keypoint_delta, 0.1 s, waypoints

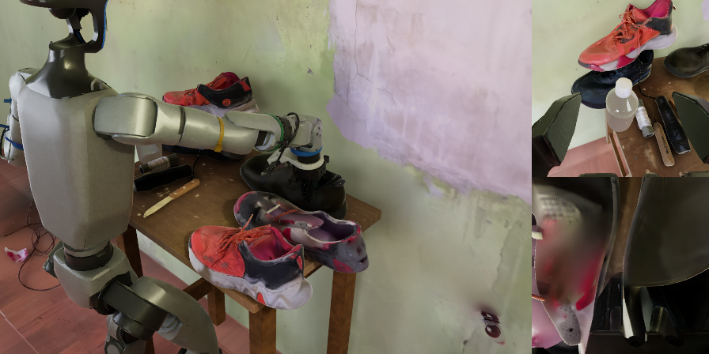R 97 718 1034, 9 99 5, 53 -9 85, 14. L -380 574 1273, 87 29 40, 44 -7 -90, 82. Camera 785, 0 54 84, 100 0 0

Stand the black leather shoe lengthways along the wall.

R503500505495501487511497512 L500500500500500500500500500
